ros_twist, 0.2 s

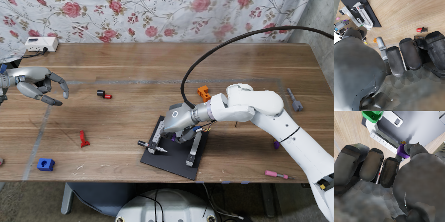R 404 -27 123, 7 1 -100, -48 -87 -4, 7, tips -45 -146 234, -45 -161 234, -18 -133 140, 0 -134 138, 15 -145 126. L 477 321 254, -37 -58 -72, 92 -15 -35, 27, tips -61 146 218, -61 181 219, -27 150 121, -12 153 121, 8 162 108. Camera 32 1 866, 55 -1 -84, -1 -100 0

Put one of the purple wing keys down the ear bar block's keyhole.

right_twist: {linear: {x: -0.009, y: 0.127, z: 0.020}, angular: {x: 0.19, y: 0.40, z: 0.04}}
right_gripper: {position: 0.000}
right_thumb: {thumb_x: 0.000, thumb_y: 0.000, thumb_z: 0.000}
right_index: {index_x: 0.000, index_y: 0.000, index_z: 0.000}
right_middle: {middle_x: 0.000, middle_y: 0.000, middle_z: 0.000}
right_ring: {ring_x: 0.000, ring_y: 0.000, ring_z: 0.000}
right_little: {little_x: 0.000, little_y: 0.000, little_z: 0.000}
left_twist: {linear: {x: 0.000, y: 0.000, z: 0.000}, angular: {x: 0.00, y: 0.00, z: 0.00}}
left_gripper: {position: 0.029}
left_thumb: {thumb_x: 0.000, thumb_y: 0.000, thumb_z: 0.000}
left_index: {index_x: 0.000, index_y: 0.000, index_z: 0.000}
left_middle: {middle_x: 0.000, middle_y: 0.000, middle_z: 0.000}
left_ring: {ring_x: 0.000, ring_y: 0.000, ring_z: 0.000}
left_little: {little_x: 0.000, little_y: 0.000, little_z: 0.000}
